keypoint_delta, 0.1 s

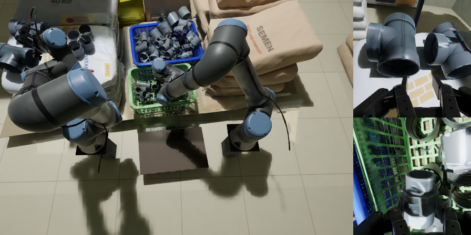R -105 1124 727, -7 93 35, -3 35 -94, 50. L -683 783 670, -73 60 34, 24 -25 94, 42. Camera 1256, 1 93 36, 100 -1 0

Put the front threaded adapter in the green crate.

R501522500499514463502487537 L500500500499501496501499504
